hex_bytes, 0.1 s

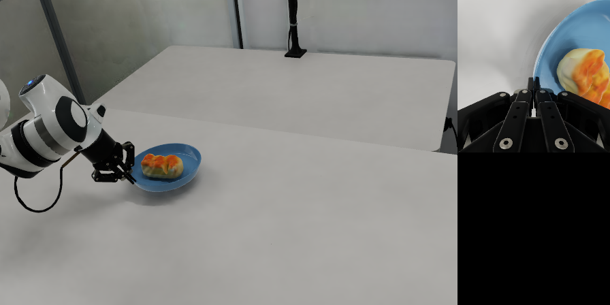R -342 678 942, 33 92 20, 77 -39 50, 3. Camera 736, -7 55 83, 99 13 0

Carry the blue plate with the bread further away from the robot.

8027F68287F87F6804FFD
